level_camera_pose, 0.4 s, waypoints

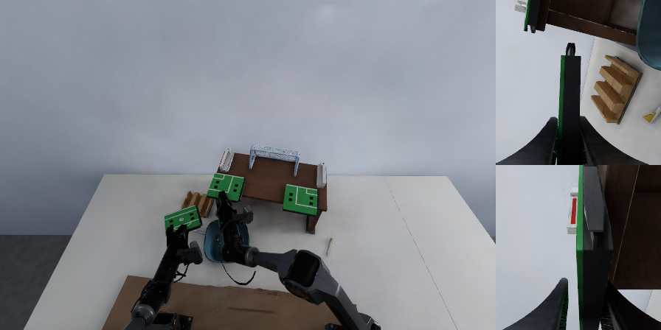R -89 762 513, -21 -1 98, -1 100 1, 20. L -220 795 390, 10 25 96, 15 95 -26, 14. Camera 987, 1 75 66, 100 -1 0
R478690378479499598499600501020 L445699348510525596515595474014

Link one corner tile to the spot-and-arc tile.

R478691379478500598500600500000 L445698348510524596515596474000
